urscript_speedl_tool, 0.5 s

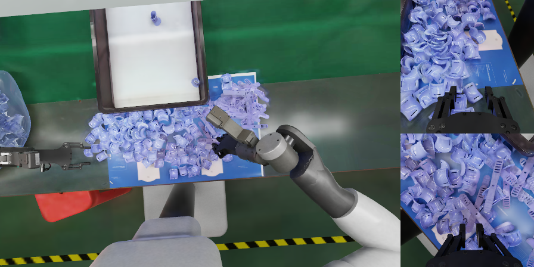R 61 673 -27, -42 91 6, 61 23 76, 17. L -373 698 -72, 85 52 -3, -3 -1 -100, 45. Camera 774, 1 100 0, 100 -1 0

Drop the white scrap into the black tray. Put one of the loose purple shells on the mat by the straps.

speedl(in_tool([0.007, -0.172, 0.069, -0.21, -0.41, -0.32]), a=5) # right
rq_move(199) # right
speedl(in_tool([-0.015, 0.161, 0.107, -0.86, 0.03, 0.56]), a=5) # left
rq_move(97) # left
